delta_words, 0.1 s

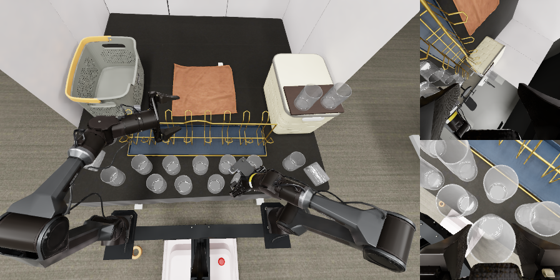R 152 741 153, -22 95 23, 79 3 62, 67. L -89 538 329, 81 34 47, -1 -80 59, 100. Camera 850, 4 92 40, 100 -4 0

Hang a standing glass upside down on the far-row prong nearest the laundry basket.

R left 1 up 53 tipnear 6 cw 7 tipleft 7 close 11 L right 0 tipaway 0
